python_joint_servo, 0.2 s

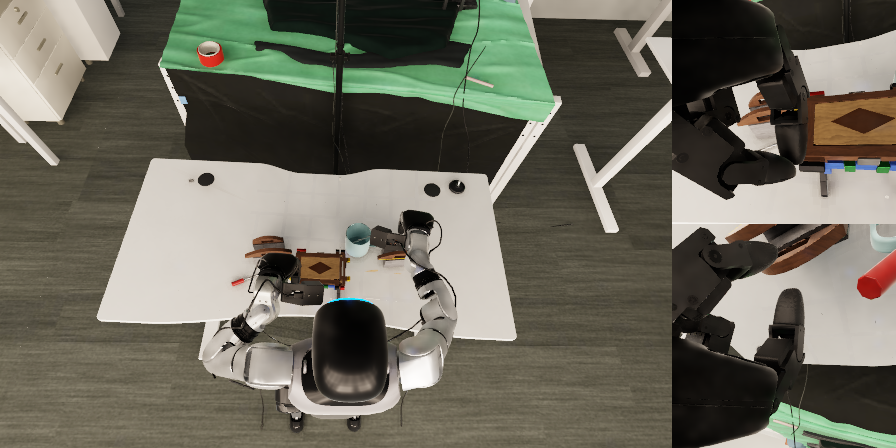R joints -42 -34 33 27 -39 28 18, 403 -189 119, 5 3 -100, 100 6 5, 24, tips 3 66 131, 2 97 125, -44 44 62. L joints -12 44 -24 -46 56 44 -57, 228 123 175, -12 -4 -99, -93 35 10, 0, tips 19 -79 125, 19 -80 127, -33 -36 59. Camera -133 37 1129, 50 -3 -87, -1 -100 2
right.servo_j([-0.727, -0.599, 0.573, 0.465, -0.683, 0.487, 0.306])
right.gripper.move(0.024)
right.move_thumb(0.003, 0.066, 0.131)
right.move_index(0.002, 0.097, 0.125)
right.move_middle(-0.044, 0.044, 0.062)
left.servo_j([-0.206, 0.771, -0.421, -0.794, 0.972, 0.767, -0.999])
left.gripper.move(0.000)
left.move_thumb(0.019, -0.079, 0.125)
left.move_index(0.019, -0.080, 0.127)
left.move_middle(-0.033, -0.036, 0.059)

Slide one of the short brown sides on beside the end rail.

right.servo_j([-0.740, -0.589, 0.586, 0.504, -0.697, 0.479, 0.284])
right.gripper.move(0.025)
left.move_thumb(0.019, -0.080, 0.124)
left.move_index(0.019, -0.081, 0.127)
